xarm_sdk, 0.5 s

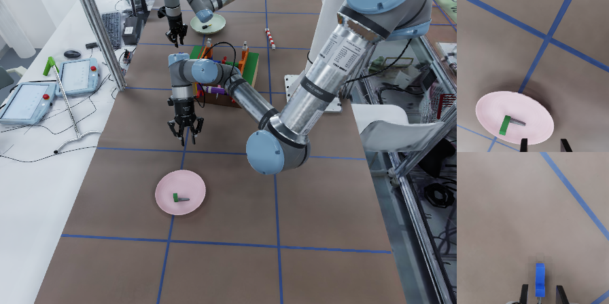R 712 -278 95, 1 0 -100, -66 -75 0, 34. L 564 450 153, -7 56 -83, -90 -40 -19, 40. Camera 377 1112 1026, 3 -58 -82, -100 -4 0
right.set_servo_cartesian([711.6, -278.0, 95.5, -179.7, -0.3, -41.4])
right.set_gripper_position(334)
left.set_servo_cartesian([564.0, 450.2, 152.6, -167.2, 32.0, -59.4])
left.set_gripper_position(386)

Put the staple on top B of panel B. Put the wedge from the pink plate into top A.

right.set_servo_cartesian([711.7, -277.8, 95.5, -179.7, -0.3, -41.4])
right.set_gripper_position(332)
left.set_servo_cartesian([578.8, 487.6, 141.2, -168.2, 34.8, -63.0])
left.set_gripper_position(390)
